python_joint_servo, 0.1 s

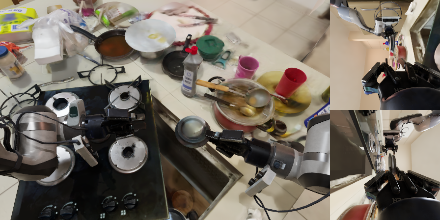R joints 1 13 -6 -154 106 93 -78, 432 -116 186, 35 94 -2, -1 2 100, 20. L joints 5 20 -3 -140 -98 94 70, 469 84 191, 17 -99 0, -1 0 -100, 50. Camera 148 2 748, 55 2 -84, 4 -100 0
right.servo_j([0.013, 0.222, -0.098, -2.684, 1.849, 1.629, -1.353])
right.gripper.move(0.020)
left.servo_j([0.085, 0.356, -0.050, -2.442, -1.702, 1.638, 1.226])
left.gripper.move(0.050)

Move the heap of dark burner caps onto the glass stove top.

right.servo_j([0.046, 0.267, -0.059, -2.617, 1.932, 1.652, -1.326])
right.gripper.move(0.000)
